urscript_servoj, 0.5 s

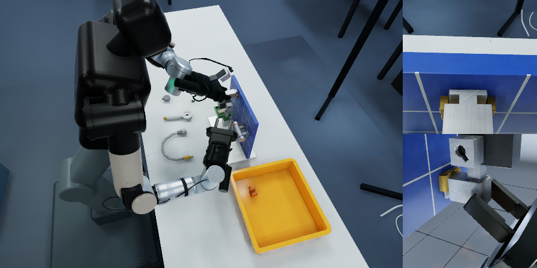R joints -14 -22 3 -92 -127 57 -15, 353 -84 245, 46 88 13, -88 47 1, 42. L joints -57 35 -57 -126 -8 99 12, 408 59 255, 83 1 -56, 1 -100 0, 36. Camera 92 -727 1114, 15 57 -81, 97 -26 0
servoj([-0.2473, -0.3889, 0.0446, -1.6023, -2.2095, 0.9951, -0.2672]) # right
rq_move(62) # right
servoj([-1.0027, 0.6101, -0.9875, -2.1931, -0.1459, 1.7220, 0.2076]) # left
rq_move(88) # left

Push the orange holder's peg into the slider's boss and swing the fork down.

servoj([-0.4919, -0.6600, 0.0520, -1.3633, -2.0757, 1.2769, -0.4724]) # right
rq_move(33) # right
servoj([-0.8493, 0.6462, -0.8859, -2.3941, 0.0056, 1.8548, 0.2714]) # left
rq_move(38) # left
